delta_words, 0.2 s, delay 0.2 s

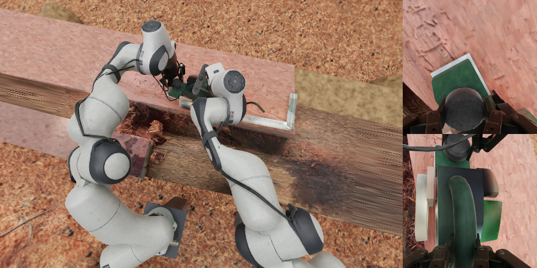R 37 825 396, -17 91 37, 39 -28 88, 29. L -127 881 467, 13 99 -8, 75 -5 66, 52. Camera 1053, 0 98 22, 100 0 0

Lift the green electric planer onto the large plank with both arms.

R right 8 up 34 near 14 tipaway 0 open 31 L left 1 up 7 tipaway 0 open 26
